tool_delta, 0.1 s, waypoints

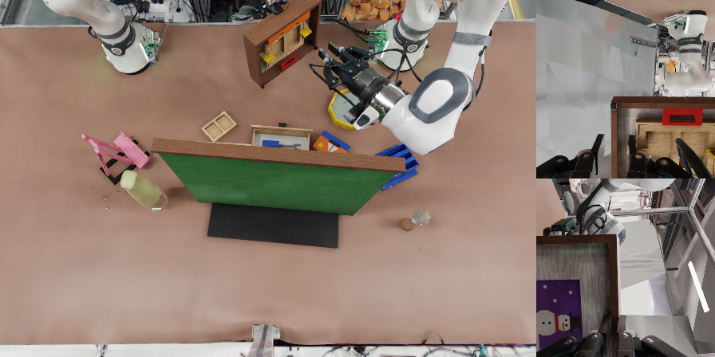R 9 543 588, 63 -2 -77, -4 -100 0, 9. L 139 646 568, -63 3 77, -77 3 -63, 26. Camera 1042, -1 94 34, 100 2 0

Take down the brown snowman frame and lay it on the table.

R501498503501501500491 L493492500500497499501
